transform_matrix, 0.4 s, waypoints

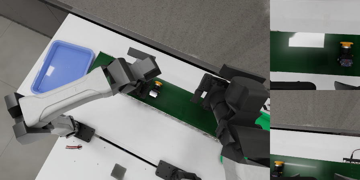R 326 -196 246, 68 6 -73, 7 -100 -2, 73. L 261 64 168, 33 2 -94, 0 -100 -2, 74. Camera 144 -12 755, 20 11 -97, 40 -92 -2
right matrix: 0.733 0.069 0.677 0.326 0.040 -0.997 0.058 -0.196 0.679 -0.015 -0.734 0.246; gripper: 0.073
left matrix: 0.942 0.005 0.335 0.261 -0.001 -1.000 0.018 0.064 0.335 -0.018 -0.942 0.168; gripper: 0.074

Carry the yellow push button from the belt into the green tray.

right matrix: 0.873 -0.024 0.487 0.291 -0.019 -1.000 -0.015 -0.092 0.487 0.004 -0.873 0.190
left matrix: 0.942 -0.042 0.332 0.263 -0.040 -0.999 -0.013 0.176 0.332 -0.001 -0.943 0.172
